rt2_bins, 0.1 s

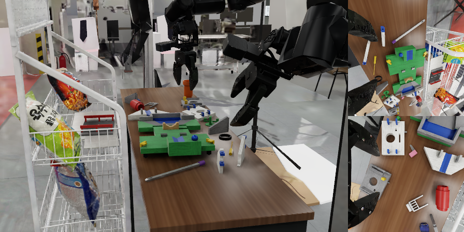R 334 -431 96, -1 -6 -100, 33 -94 5, 92. L 357 153 162, 31 -56 -77, -28 -82 49, 92. Camera 698 1046 438, -20 -94 -29, -98 21 0

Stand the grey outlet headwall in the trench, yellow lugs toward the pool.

0 128 125 128 127 129 125 0 128 128 128 128 128 128 0
